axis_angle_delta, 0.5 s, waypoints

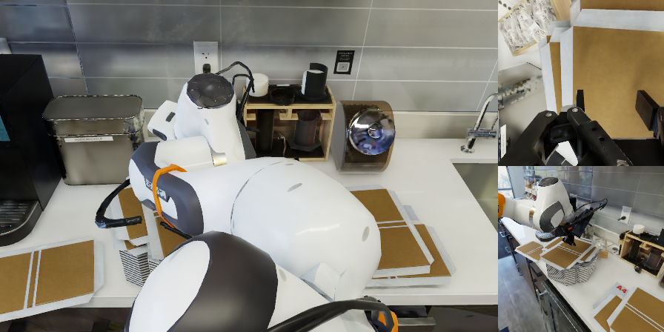R 602 -77 195, 49 20 -85, -79 -31 -53, 55. Camera -106 -212 777, 79 1 -62, 3 -100 2

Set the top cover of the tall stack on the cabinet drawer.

position: -19.0 -6.7 -0.9; rotation: 0.34 -0.93 0.09 12.6; gripper: 5.5
